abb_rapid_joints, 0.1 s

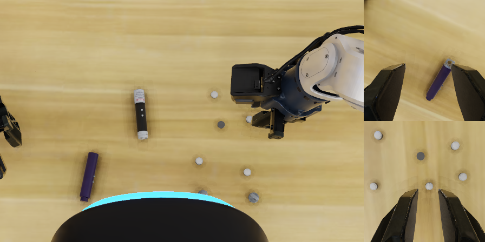R joints -68 -58 97 -3 50 27 34, 263 -97 32, 1 38 -93, 100 -7 -2, 20. L joints -38 69 -53 5 18 -49 -71, 210 207 46, -11 -14 -98, -39 92 -8, 44. Camera 0 1 842, 30 -1 -95, 1 -100 1
T_ROB_R: MoveAbsJ [-68.4,-58.5,96.8,-2.9,49.9,26.9,33.9], vmax, fine, tool0;
T_ROB_R: g_MoveTo 19.5;
T_ROB_L: MoveAbsJ [-38.2,68.8,-53.4,5.1,17.8,-48.5,-71.3], vmax, fine, tool0;
T_ROB_L: g_MoveTo 43.7;

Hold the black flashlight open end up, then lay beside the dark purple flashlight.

T_ROB_L: MoveAbsJ [-38.6,67.0,-53.6,6.3,9.7,-38.1,-74.5], vmax, fine, tool0;
T_ROB_L: g_MoveTo 45.2;
